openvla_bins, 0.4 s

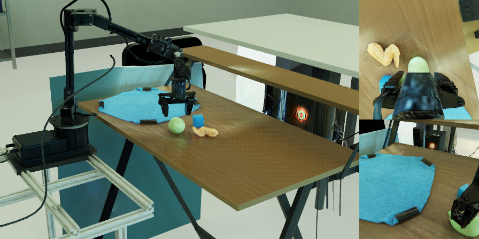R -8 -21 1365, -2 93 35, -97 6 -22, 51. Camera 528, 0 -93 -35

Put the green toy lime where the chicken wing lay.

128 150 139 126 133 130 255
